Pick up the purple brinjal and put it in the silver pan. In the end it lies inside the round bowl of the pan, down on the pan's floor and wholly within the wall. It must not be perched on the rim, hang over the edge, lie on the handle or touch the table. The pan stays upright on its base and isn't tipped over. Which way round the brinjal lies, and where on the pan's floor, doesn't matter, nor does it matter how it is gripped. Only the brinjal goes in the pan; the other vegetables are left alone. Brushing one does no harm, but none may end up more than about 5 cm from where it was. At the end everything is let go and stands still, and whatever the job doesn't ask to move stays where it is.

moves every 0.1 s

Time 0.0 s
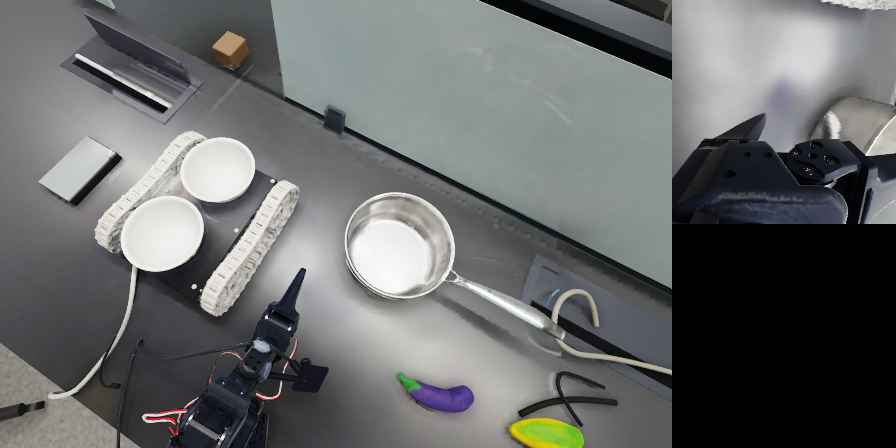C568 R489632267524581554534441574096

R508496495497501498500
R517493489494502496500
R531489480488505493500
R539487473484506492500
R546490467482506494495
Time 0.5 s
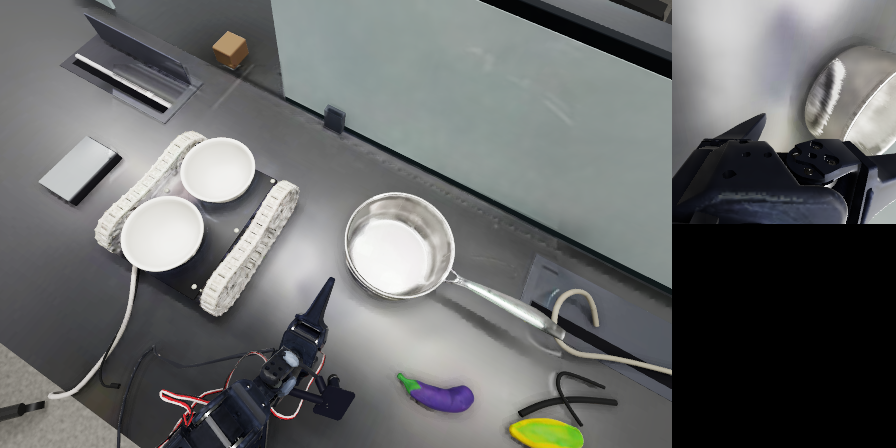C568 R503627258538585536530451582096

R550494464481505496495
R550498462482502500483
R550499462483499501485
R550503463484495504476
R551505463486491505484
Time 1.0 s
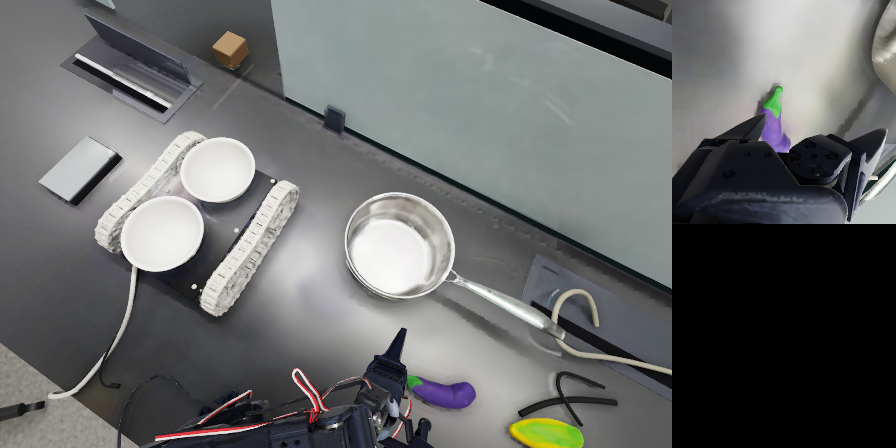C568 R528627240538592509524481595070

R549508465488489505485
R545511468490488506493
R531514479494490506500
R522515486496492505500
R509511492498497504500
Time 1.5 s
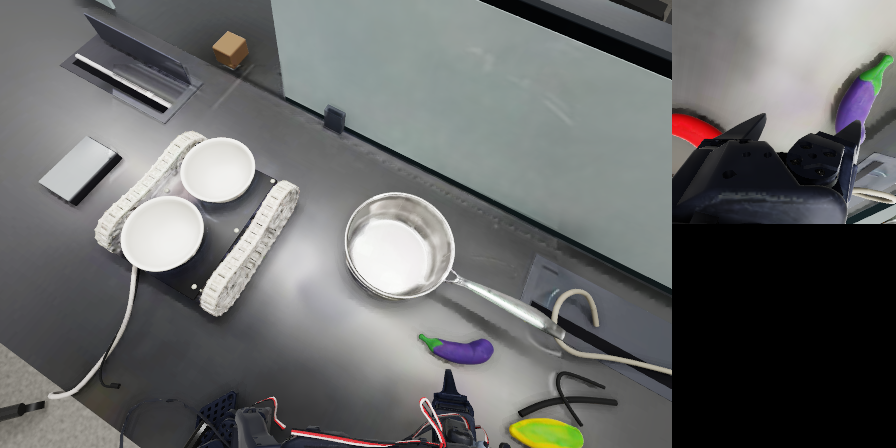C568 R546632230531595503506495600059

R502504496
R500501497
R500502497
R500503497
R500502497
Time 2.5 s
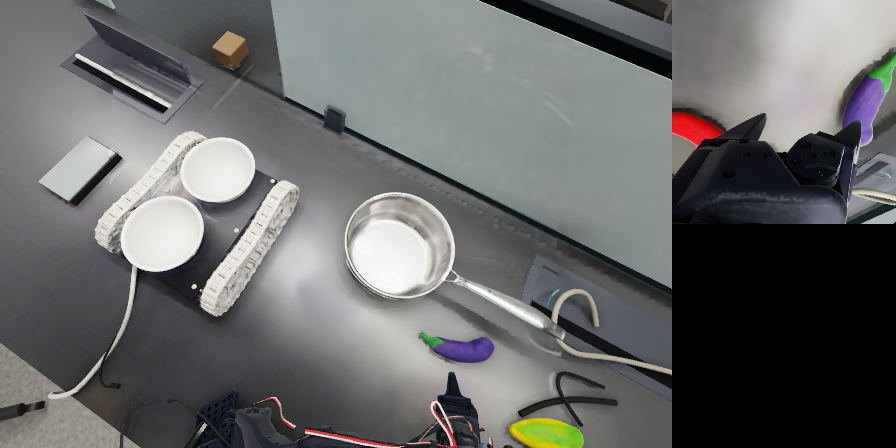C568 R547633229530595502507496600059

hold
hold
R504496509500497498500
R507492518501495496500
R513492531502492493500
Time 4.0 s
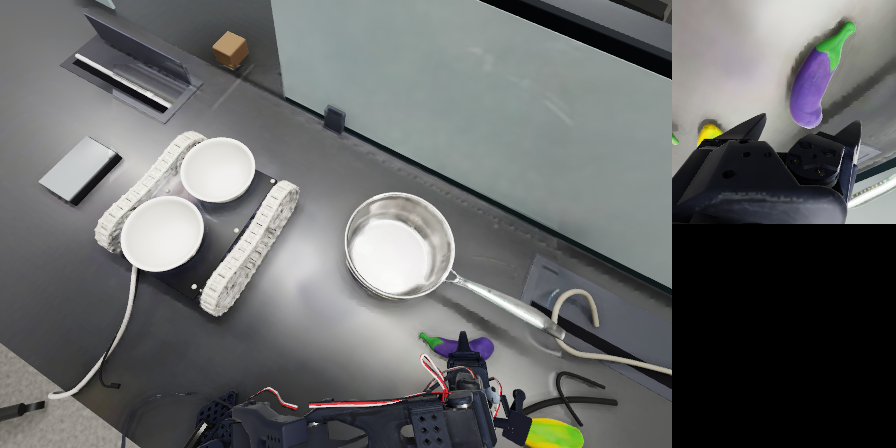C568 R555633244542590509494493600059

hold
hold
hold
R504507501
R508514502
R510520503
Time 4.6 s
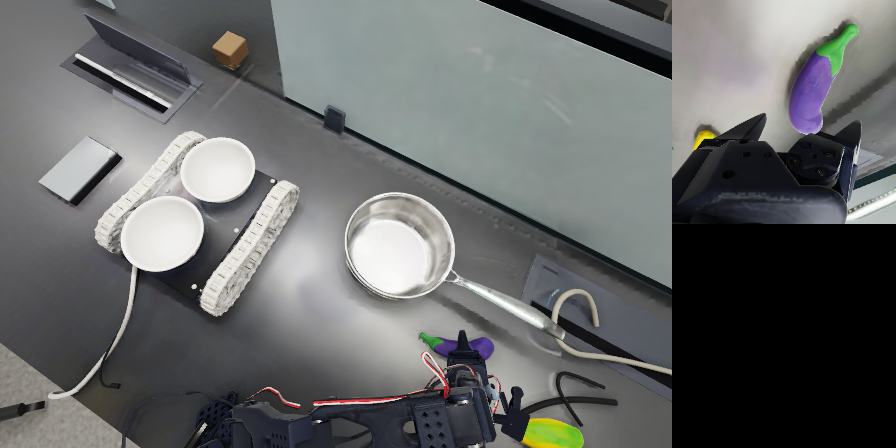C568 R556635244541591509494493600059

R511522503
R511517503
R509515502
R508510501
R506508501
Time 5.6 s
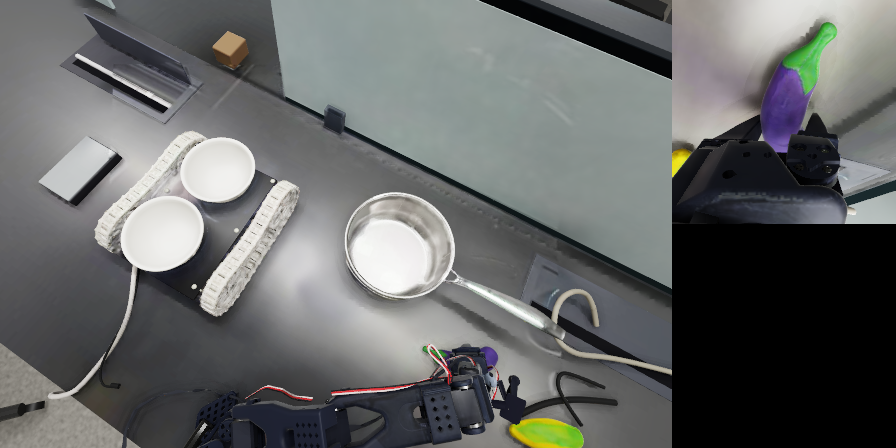C568 R561644247542590510493492599030

R500501499500500500478
hold
hold
hold
hold
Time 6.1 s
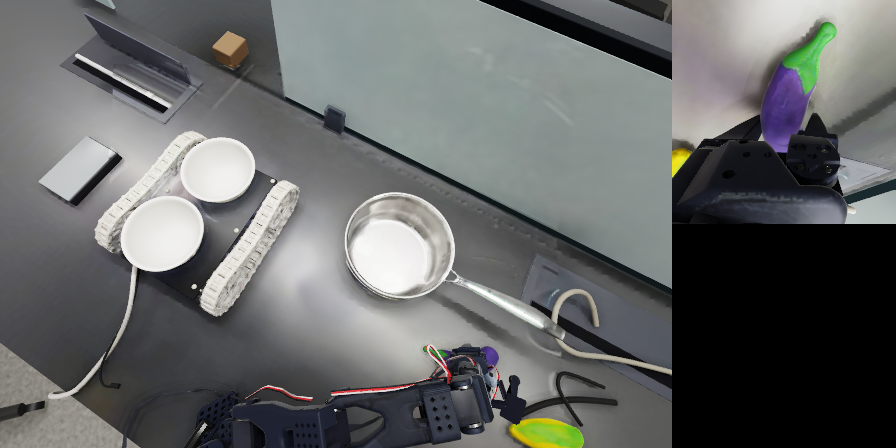C568 R561644247543590510492492599030

R498490500500500499490
R497479500500499497490
R489462505499495494490
R483447511499491490490
R475443520499485488490
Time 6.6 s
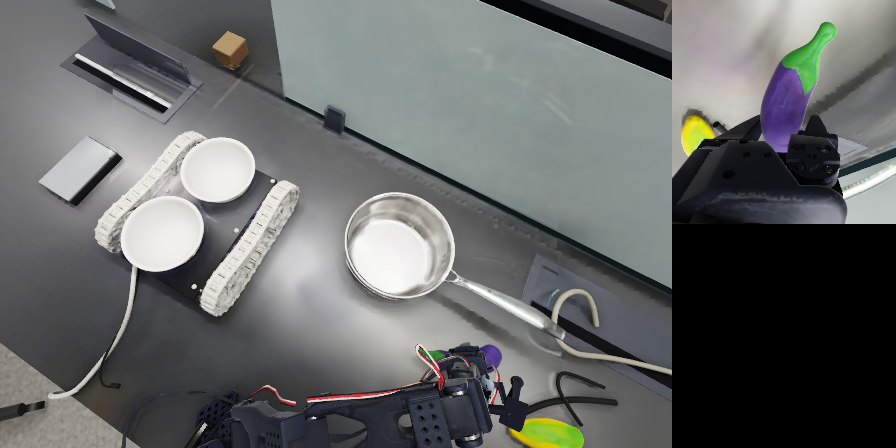C568 R555630248548587512486494599030

R470446528498480487490
R472452538497473487490
R475457546496469486490
R478467555495467487490
R483473560495465485490
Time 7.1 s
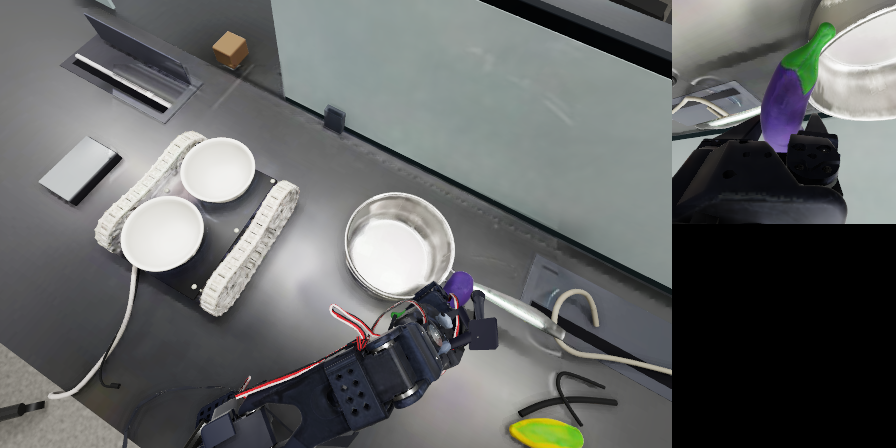C568 R541610271553578533439508579030

R487485561496467485490
R490492559497470485490
R492500544498477488490
R495499531500484490490
R499499516500492494490
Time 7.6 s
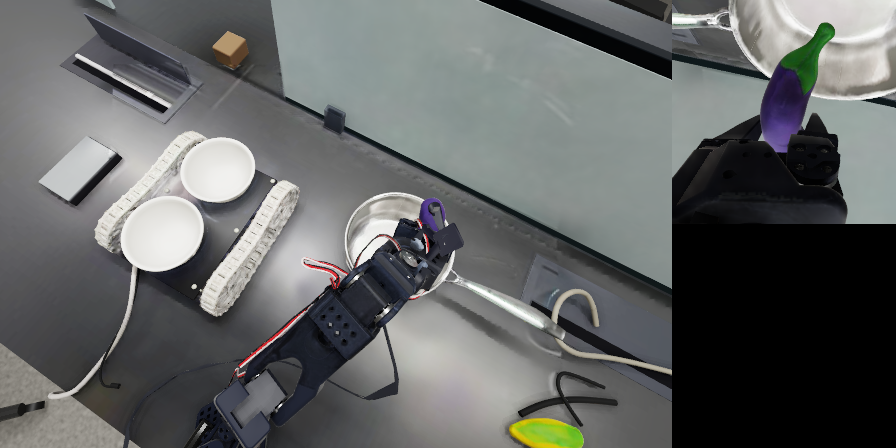C568 R536608292551570550416526549030

R499499508501497497490
R500496503
R499498502
R499493502
R499493502
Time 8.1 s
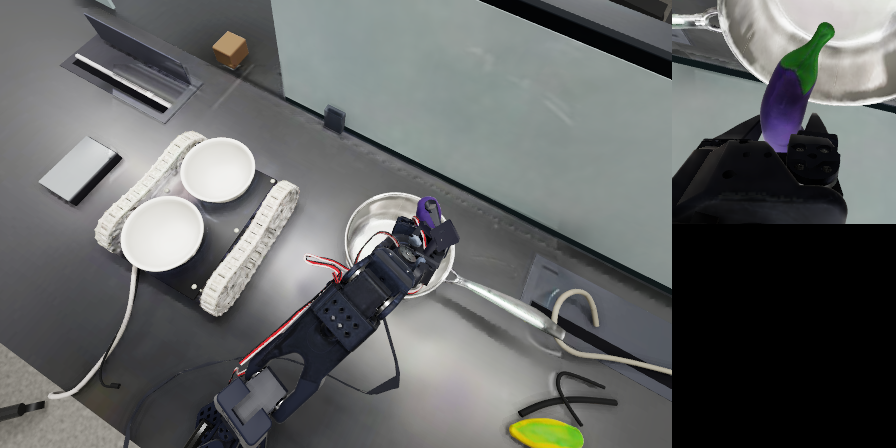C568 R536610293550570550416526547030

R499496501
R500498501
R500498501
hold
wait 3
R499506500499499502490
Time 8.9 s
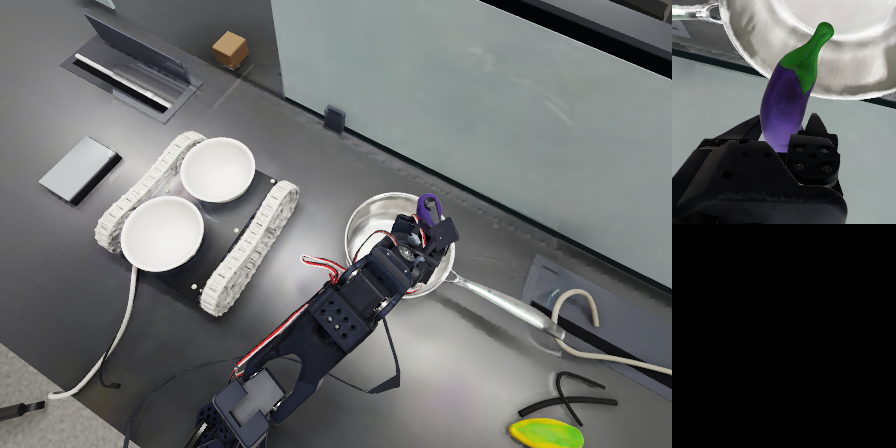C568 R535609294551569552416527547030

R498513499498499503490
R497522499496500504490
R496534497493500507490
R495537498493499507490
R497541498493500508490
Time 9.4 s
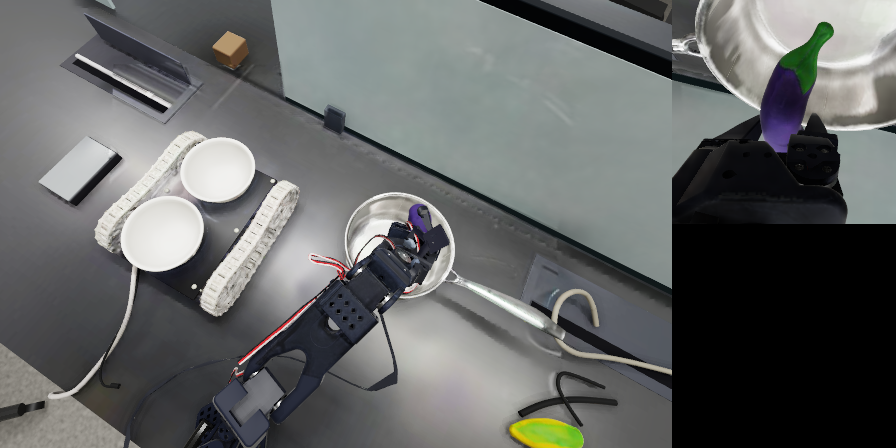C568 R535620293545575548414524544030

R496545498492500509490
R496545498492500509490
R497539498493500508490
R498534498494500507490
R499523500496500504490
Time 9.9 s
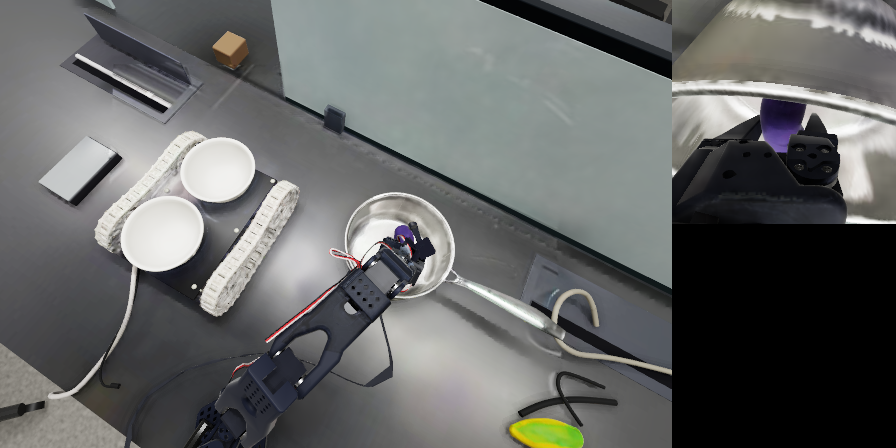C568 R533639292535586537411518541030

R500515500497500503490
R500508500
R500503500
R500502499
R499503499
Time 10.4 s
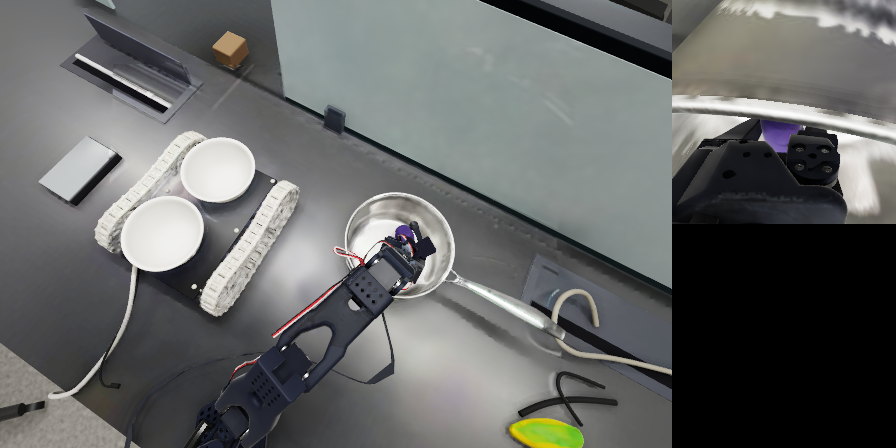C568 R534641293535586537411518541030

R499503499
R499503499
R499502499
hold
hold
R500501500500500500514
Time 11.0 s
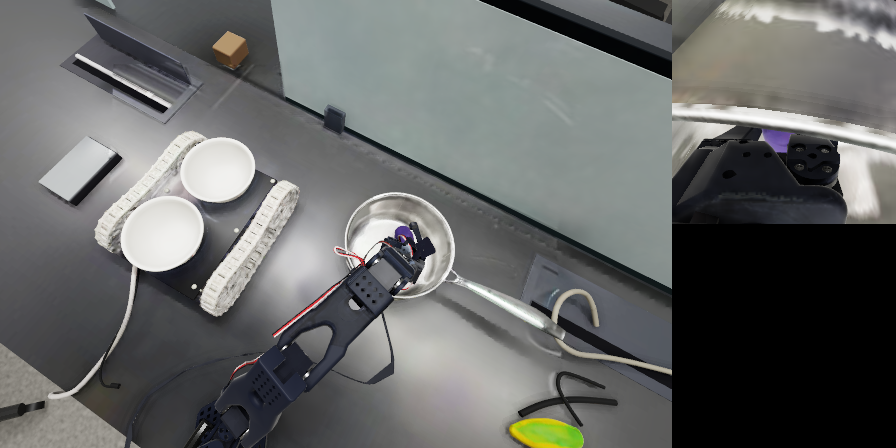C568 R534642293534586537411518541030

R500500500500500500514
R500500500500500500512
hold
hold
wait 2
R500490502500499499500
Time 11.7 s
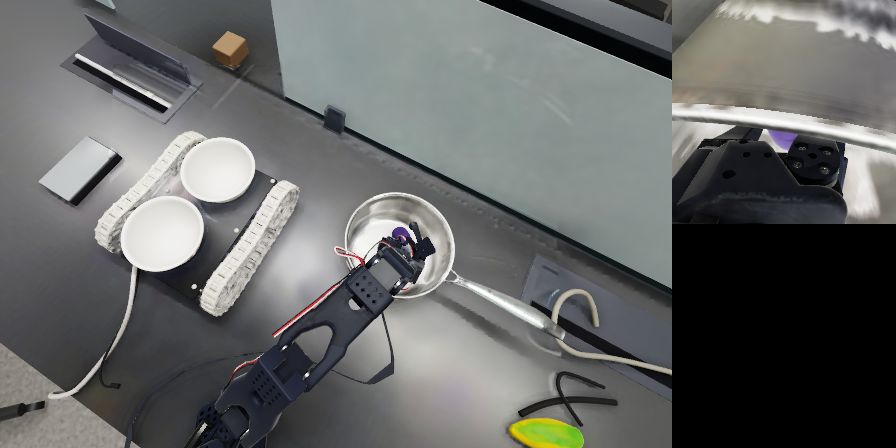C568 R534641293534586537411518541043

R499482503500498499500
R498469513504490490500
R498462520508483481500
R492459508509486481500
R489462492507493486500
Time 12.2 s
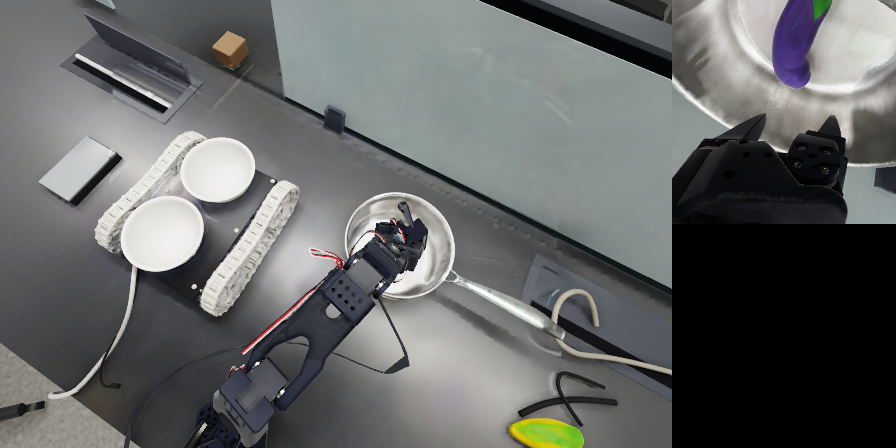C568 R531625297543575551410534527043

R482467473503502497500
R479469461500509506500
R477473459499513510500
R478476462499514511500
R481480473500510509500
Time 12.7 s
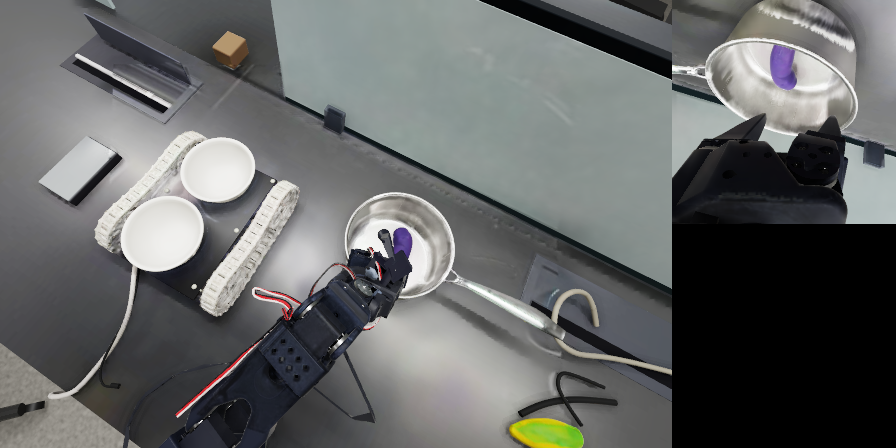C568 R520613280540580544410525537043

R488483483501508505500
R495489493502505502500
R499494498502503500500
R501498499
R501498498
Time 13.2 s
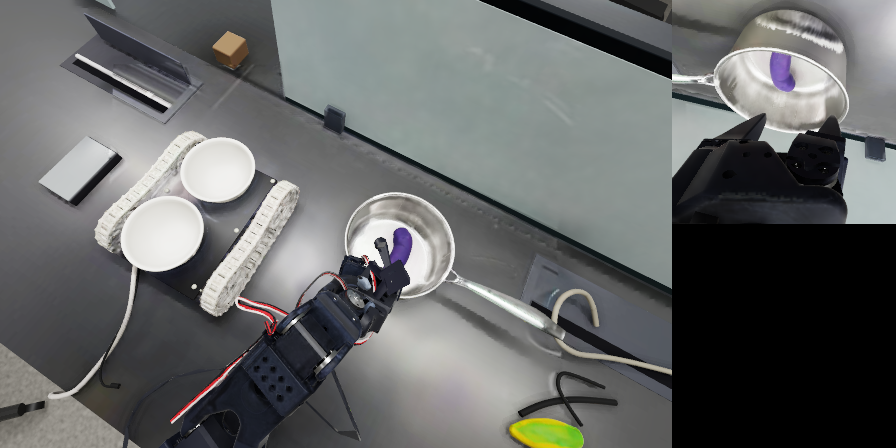C568 R518610278540581543411522541043

R500498498
hold
hold
hold
hold
hold
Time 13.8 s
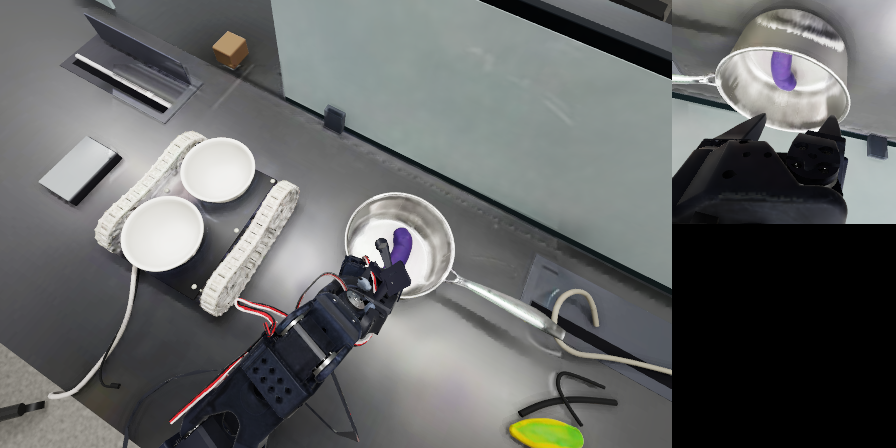C568 R518609278540581543412522542043

hold
hold
hold
hold
hold
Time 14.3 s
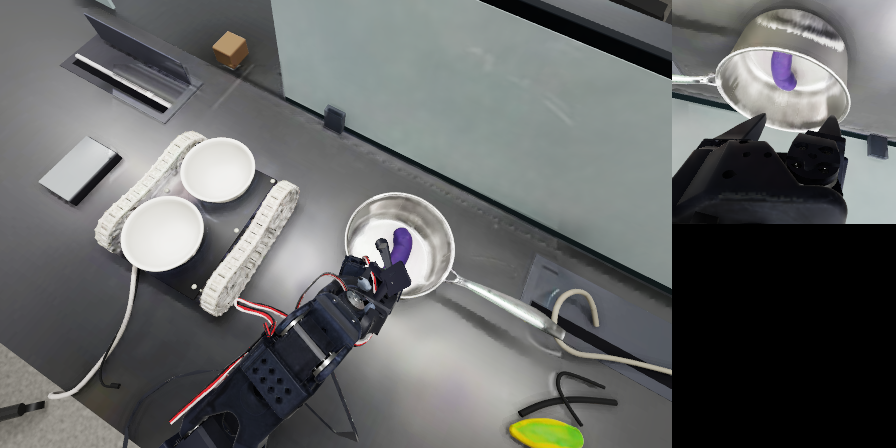C568 R518609278540581543412522542043

hold
hold
hold
hold
hold
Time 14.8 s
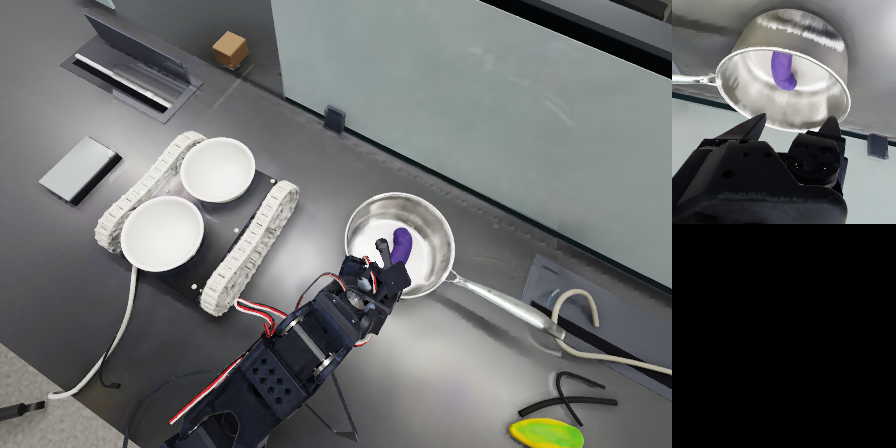C568 R518609278540581543412522542043

done
